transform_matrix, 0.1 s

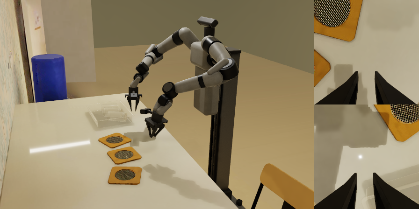R 407 -109 139, 7 17 -98, 96 -26 3, 22. L 413 250 131, 15 -19 -97, -93 -36 -7, 22. Camera 931 1690 852, -33 -88 -34, -94 35 0
right matrix: 0.252 0.965 0.072 0.407 0.950 -0.261 0.171 -0.109 0.184 0.025 -0.983 0.139; gripper: 0.022
left matrix: 0.339 -0.929 0.148 0.413 -0.913 -0.363 -0.187 0.250 0.227 -0.072 -0.971 0.131; gripper: 0.022

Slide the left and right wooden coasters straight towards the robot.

right matrix: 0.308 0.947 0.094 0.430 0.920 -0.321 0.226 -0.084 0.244 0.017 -0.970 0.127; gripper: 0.023
left matrix: 0.423 -0.883 0.203 0.440 -0.857 -0.462 -0.227 0.266 0.294 -0.078 -0.953 0.116
